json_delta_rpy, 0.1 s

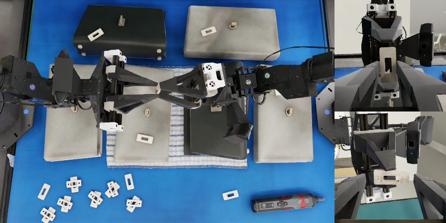R -4 24 239, -18 97 18, 0 -18 98, 52. L -3 47 245, -1 -98 18, -100 0 -1, 17. Camera -159 12 778, 21 1 -98, 1 -100 -1

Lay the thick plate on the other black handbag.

{"right": {"position": {"x": -1.3, "y": -1.6, "z": -0.9}, "rotation": {"roll": -0.3, "pitch": 0.1, "yaw": 0.1}, "grip": 0.90}, "left": {"grip": 0.08}}
